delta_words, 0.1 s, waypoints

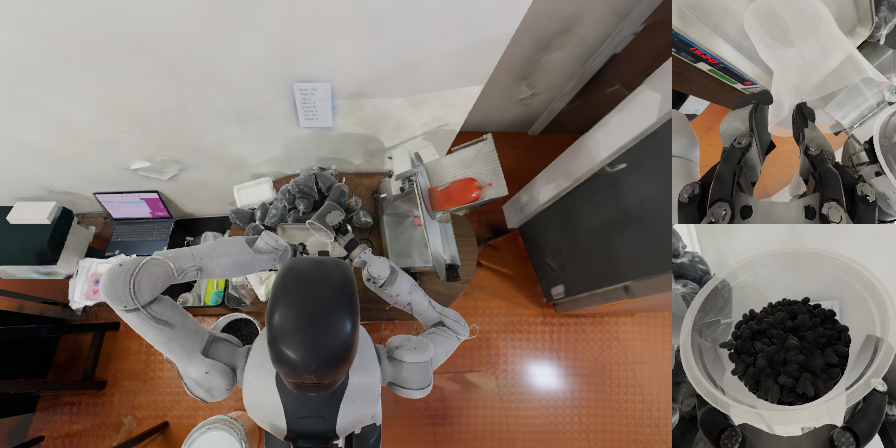R -14 889 435, -67 0 75, 5 -100 5, 110. L -101 975 334, 34 90 26, 55 -42 72, 16. Camera 1250, 1 90 43, 100 -2 0

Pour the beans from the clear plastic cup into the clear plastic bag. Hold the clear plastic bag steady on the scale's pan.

R left 9 up 4 near 15 tipaway 9 tipright 6 close 40 L right 0 cw 1 close 16
